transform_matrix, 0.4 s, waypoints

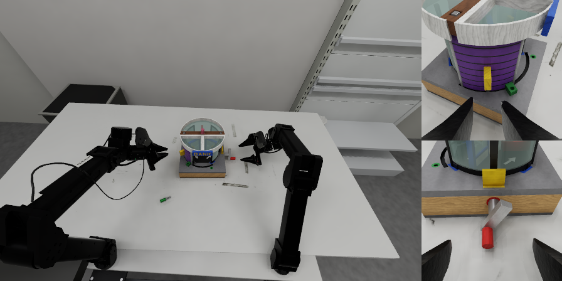R 441 -197 58, 0 87 -49, 100 1 1, 80. L 355 147 157, 42 -76 -48, -87 -49 0, 27. Camera -59 -33 739, 64 -1 -77, 2 -100 3
right matrix: -0.015 1.000 0.001 0.441 0.494 0.007 0.870 -0.197 0.869 0.014 -0.494 0.058; gripper: 0.080
left matrix: 0.240 -0.873 0.424 0.355 -0.422 -0.487 -0.765 0.147 0.875 0.004 -0.485 0.157; gripper: 0.027

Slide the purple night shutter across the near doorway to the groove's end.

right matrix: 0.048 0.994 0.103 0.427 0.547 -0.112 0.830 -0.203 0.836 0.016 -0.548 0.112; gripper: 0.088
left matrix: 0.233 -0.870 0.433 0.371 -0.426 -0.492 -0.759 0.118 0.874 -0.008 -0.485 0.125; gripper: 0.026
